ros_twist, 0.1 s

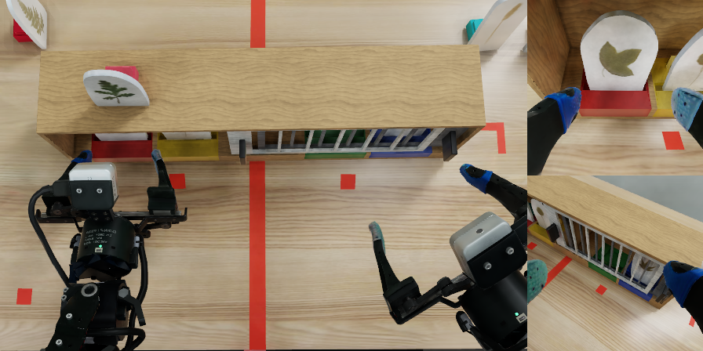R 240 -164 209, 82 45 -36, 51 -85 9, 94. L 319 153 67, 92 -1 -39, 0 -100 2, 75. Camera 135 -14 822, 21 0 -98, -1 -100 0

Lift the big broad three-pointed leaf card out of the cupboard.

right_twist: {linear: {x: 0.000, y: 0.000, z: 0.000}, angular: {x: 0.00, y: 0.00, z: 0.00}}
right_gripper: {position: 0.094}
left_twist: {linear: {x: 0.000, y: 0.003, z: -0.001}, angular: {x: 0.00, y: 0.00, z: 0.00}}
left_gripper: {position: 0.076}
